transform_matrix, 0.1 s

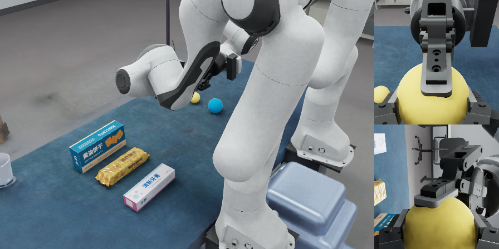R 368 3 253, 2 99 -13, 0 13 99, 48. L 371 4 250, 0 -92 -39, -100 0 -1, 49. Camera -287 849 836, 51 -63 -58, -78 -62 0
right matrix: -1.000 0.003 0.017 0.368 0.017 0.125 0.992 0.003 0.001 0.992 -0.126 0.253; gripper: 0.048
left matrix: -0.006 -1.000 0.004 0.371 -0.395 -0.001 -0.919 0.004 0.919 -0.007 -0.395 0.250; gripper: 0.049

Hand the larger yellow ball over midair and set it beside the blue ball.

right matrix: -1.000 -0.001 0.012 0.366 0.012 0.118 0.993 0.005 -0.003 0.993 -0.118 0.254; gripper: 0.009
left matrix: -0.003 -1.000 -0.006 0.369 -0.390 0.007 -0.921 0.002 0.921 0.000 -0.390 0.252; gripper: 0.085
